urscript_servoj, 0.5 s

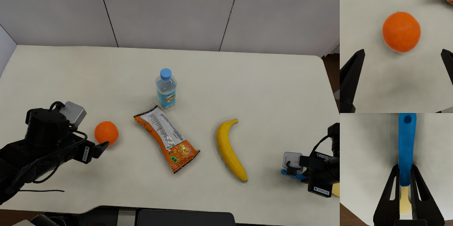R joints -16 92 -44 43 0 -87, 176 -376 13, 1 1 -100, 96 -29 1, 14. L joints -25 75 -47 26 3 -4, 234 229 123, 58 -21 -79, -35 -94 -1, 96. Camera 56 10 665, 43 2 -90, 5 -100 0
servoj([-0.2841, 1.6097, -0.7749, 0.7501, 0.0008, -1.5254]) # right
rq_move(218) # right
servoj([-0.4413, 1.3116, -0.8211, 0.4509, 0.0445, -0.0635]) # left
rq_move(3) # left

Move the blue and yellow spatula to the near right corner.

servoj([-0.2842, 1.5997, -0.8261, 0.8198, -0.0021, -1.5254]) # right
rq_move(152) # right
rq_move(0) # left
